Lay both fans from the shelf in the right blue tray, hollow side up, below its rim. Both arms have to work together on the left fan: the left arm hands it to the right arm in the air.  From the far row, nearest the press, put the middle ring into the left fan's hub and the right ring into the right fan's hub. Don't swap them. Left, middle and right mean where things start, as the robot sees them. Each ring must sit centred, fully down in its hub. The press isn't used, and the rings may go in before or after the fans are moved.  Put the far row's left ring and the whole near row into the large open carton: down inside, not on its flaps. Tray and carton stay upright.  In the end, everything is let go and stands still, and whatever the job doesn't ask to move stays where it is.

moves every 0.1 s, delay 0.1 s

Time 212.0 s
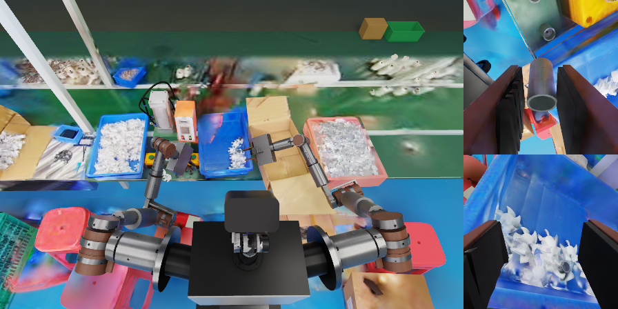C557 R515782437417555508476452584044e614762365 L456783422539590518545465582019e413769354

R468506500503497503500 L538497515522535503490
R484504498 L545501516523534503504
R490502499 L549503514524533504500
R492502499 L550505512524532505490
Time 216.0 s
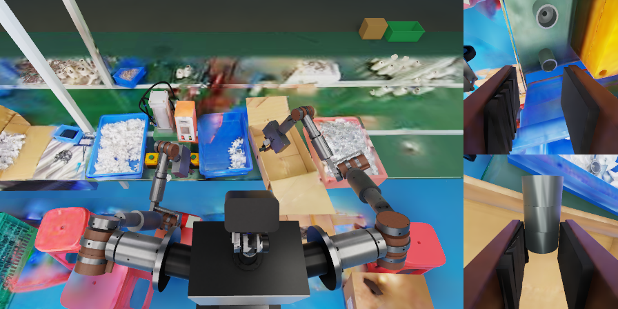C557 R554784447472596501454486588019e615736385 L452803426535593512493489599026e421772349

R515556503498501479500 L504511503498498500500e486502502
R504556499498501486490 L503509500
R499550498499500491490 L503507500
R500536498498500495504 L502503500
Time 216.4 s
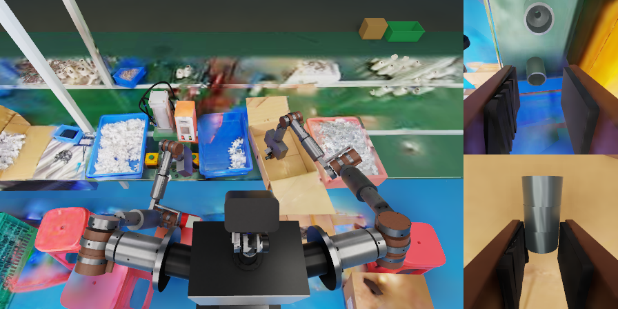C557 R559808448496600499455499589019e608733386 L454806428535593512490491599026e419771350

R499521499 Le487501502
R499510499500500500490 Le486501502
R500503499
R500500500500500500504
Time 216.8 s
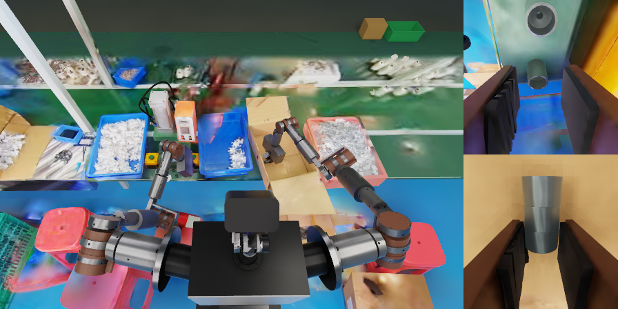C557 R559813448497600498454500589019e604733385 L454807428535593512491491599026e417771351

hold
R500500500500500500490
R500500500
R500499501500500500514 L504506499
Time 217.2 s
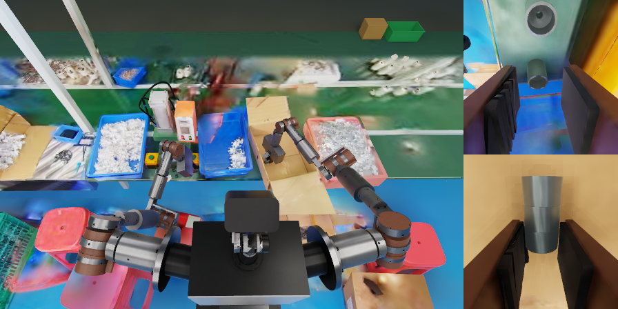C557 R559813448497600498454500589019e604733385 L454807428535593512490491599025e417771350

R500499500500500500512 L509512499
L508514500
R500501500 L506514500
R499484500500500501500 L504511500e489502500
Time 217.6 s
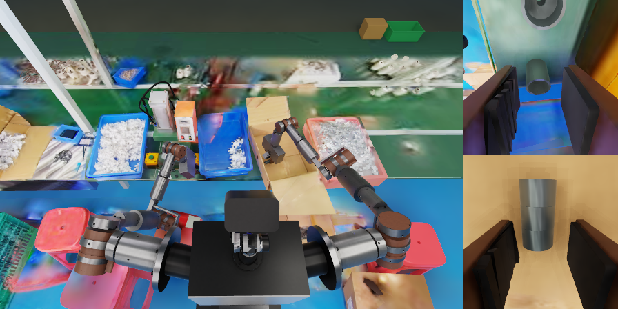C557 R558813448497600498454500589031e605733385 L457812429535593512490491599025e417772349

R499468500500500502500 L503508500e487501502
R493454500502500510500 L500504500
R489444499503500518500
R483448496503501522513 L500500500500499500487
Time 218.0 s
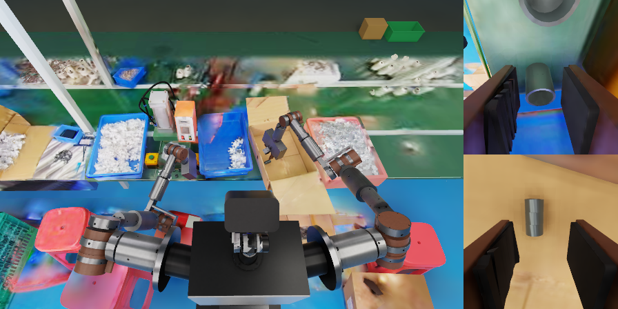C557 R554793447482598500454491588031e612735385 L458814429535593512491490599025e414772349

R476452495502501525513 L500501500500500500487
R462467491503500526500 L494485498505507500493e483501501
R450483487503501525500 L488469496510513501493e476501500
R443496484502501524500 L482460495518524503493
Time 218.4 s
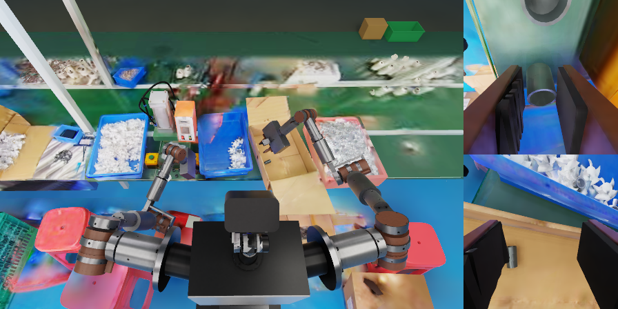C557 R539778444446584504462472588044e617744380 L456807428536592516500483599019e408772349

R441505482501500524500 L480453495525534504490
R441509483501500523500 L494452496526536509490
R441513483502500523500 L505453499526536513504e481489515
R448515485501500517500 L534471504523538510500e498489517
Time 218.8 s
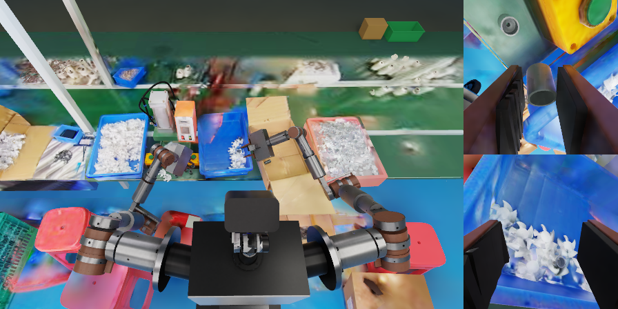C557 R513781437420559507476456586044e609757370 L453788426537588530554454571019e397771352

R456514489499500510500 L557488512520537506490
R471508494500500504500 L563495512519536505490
R484505497 L563498510518535505504
R490503498 L551499508515527504500
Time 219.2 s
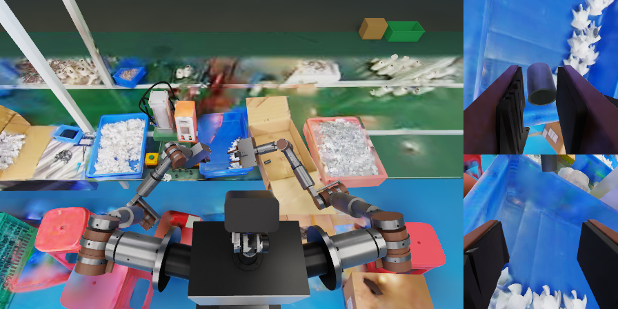C557 R499785434415552507480455587043e601761363 L478784432547582533584447514019e399766359

R493503499 L538498506512520503490e516493510
R496500500 L520498503506510502490e512498504
L505500500501502500504
hold
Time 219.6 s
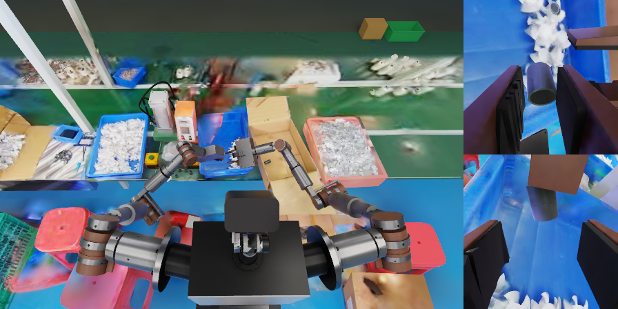C557 R498785434415552507480455587043e599760363 L489783433550580532586449493019e403763363

L499500500500500500490
hold
L500500500500500500504
hold
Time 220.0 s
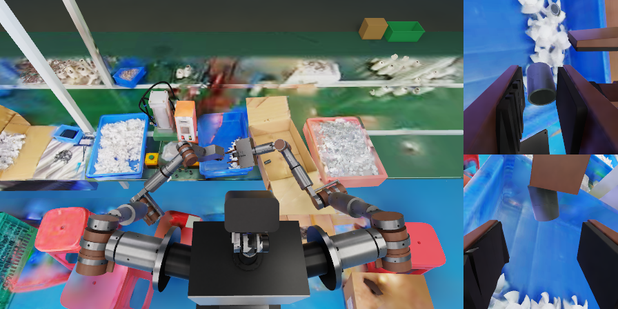C557 R498785434415552507480455587043e599760363 L489783433550580532586449493019e403763363

R493502500 L500500500500500500490
R487504501
R487504500 L500500500500500500504
R489504500
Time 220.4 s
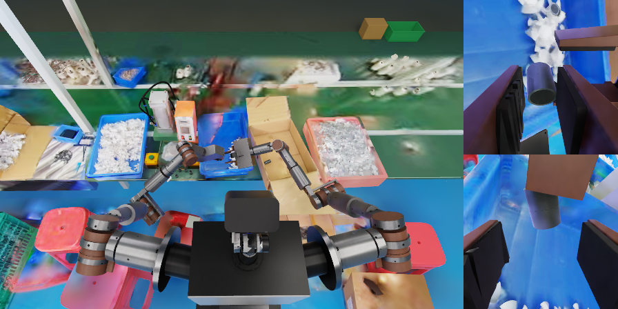C557 R494787435415552508480455587043e597759364 L489783433550580532586449493019e403763363

R492503500499499500468 L500500500500500500490
R495502499499499500468
R498500500500500500488 L500500501500500500504
R500500500500500500492
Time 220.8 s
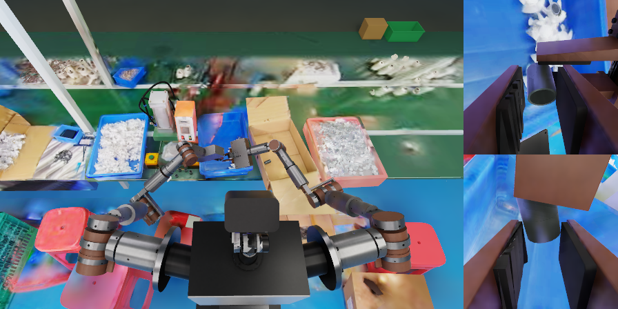C557 R492788435415552507480455587020e595758364 L489784433550580532586449493019e403763363

R500500500500500501492 L500500500500500500490
R500500500500500500492
L500500500500500500504
hold
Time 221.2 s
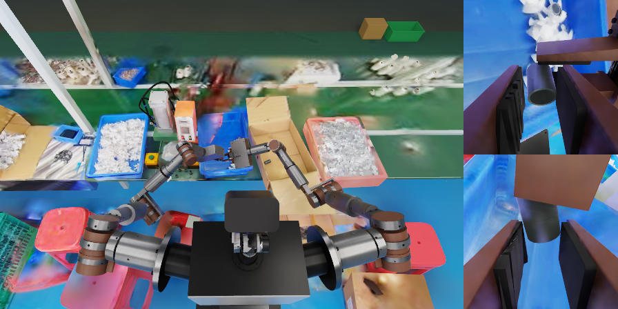C557 R492788435415552507480455587020e594758364 L489784433550580532586449493019e403763363

L500500500500500500514
L500500500500500500512
hold
hold
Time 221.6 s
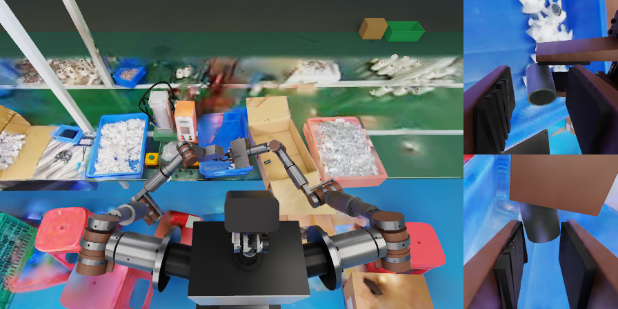C557 R492788435415552507480455587020e594758365 L489784433550580532586449493031e403763363

R500499505 L496494497
R499498510 L492488495
R520487507499501494490 L474485486491487502500
R541477501498501487490 L458485477482475503500
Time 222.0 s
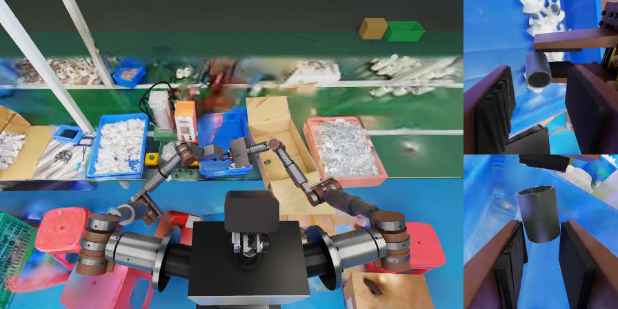C557 R494786436417555505478458588020e597755368 L482780429546583530587451504031e402763363

R554473501499501482490 L449486477481470504500
R561474502498501480490 L441489479481466506500
R563479502498501480490 L448505488483464507500e518506493
R565484502498501480490 L458521497485463507500e522509489
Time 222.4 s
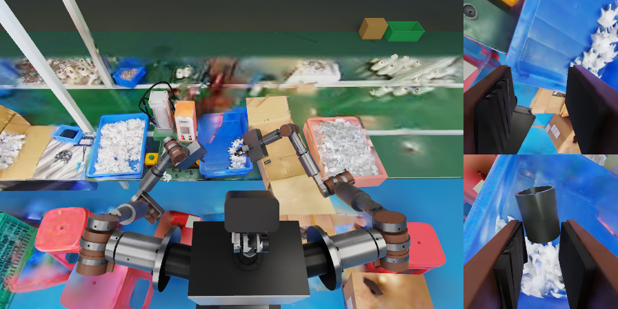C557 R519776436436577504469469590020e609750376 L459776421524594525573466559031e405764362

R566491503498501481490 L476540503488462507500
R567500502498501480490 L489554508490462509500
R560519501498502478490 L495556508492465509500
R553536500497502477490 L498552509494469508500
